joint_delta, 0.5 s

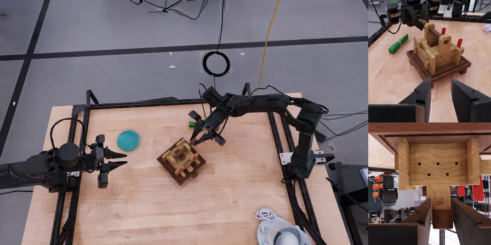R joints -37 112 64 -13 -63 125, 117 -53 119, -57 72 -39, -79 -62 2, 17. L joints 11 28 15 -10 1 -1, 43 207 174, 15 -91 -38, -99 -16 1, 20. Camera -231 -5 996, 44 -1 -90, -6 -100 -1

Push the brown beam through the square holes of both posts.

R524504499544512545484 L500500500500500500499
